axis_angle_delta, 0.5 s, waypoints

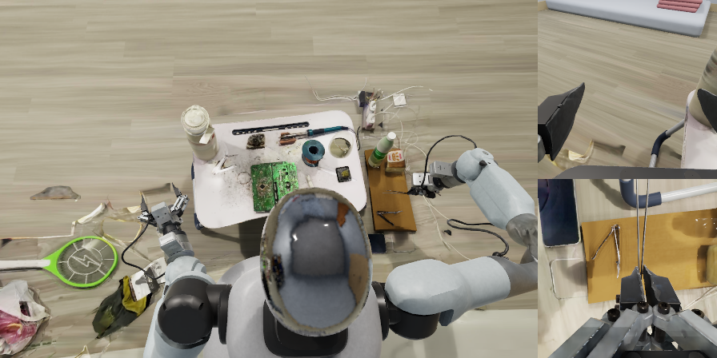R 381 -447 206, 2 33 -94, 100 -8 -1, 4. L 339 394 438, 88 40 -26, 42 -91 0, 92. Camera -11 53 1513, 33 0 -94, -2 -100 -1

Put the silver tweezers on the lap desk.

right position: -1.0 11.1 9.2; rotation: 0.07 -0.09 0.99 8.4; gripper: 0.0
left rotation: 0.53 -0.12 -0.84 0.1
